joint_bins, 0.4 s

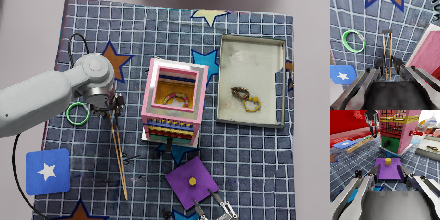R joints -114 39 0 116 11 20 17, 195 -99 66, 75 51 -42, 56 -83 -1, 49. L joints -7 -46 63 -95 -158 22 -72, 415 169 58, -8 -2 -100, 24 -97 0, 25. Camera 137 3 1155, 27 1 -96, 4 -100 0

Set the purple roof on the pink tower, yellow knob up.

128 128 128 128 128 128 128 127 134 122 131 139 132 129 134 0
